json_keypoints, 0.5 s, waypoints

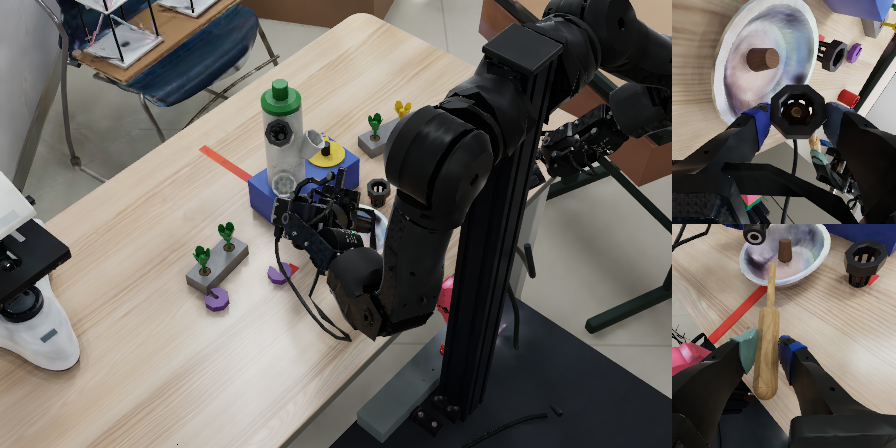R 134 -114 75, 52 70 -49, 68 -69 -26, 16. L 238 22 83, 18 -69 -70, 32 -64 70, 40. Camera -372 735 1126, 45 -50 -74, -74 -67 0
{"right": {"points": [71.6, -197.2, 134.0, 122.0, -101.1, 79.8, 146.6, -126.2, 70.3]}, "left": {"points": [216.1, 104.2, 167.7, 247.3, 2.7, 104.4, 228.5, 40.7, 62.3]}}

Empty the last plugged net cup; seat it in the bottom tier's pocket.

{"right": {"points": [71.5, -197.4, 134.0, 127.5, -106.9, 77.7, 141.0, -120.7, 72.5]}, "left": {"points": [222.7, 91.0, 155.5, 240.3, -4.2, 83.9, 231.7, 7.0, 69.7]}}
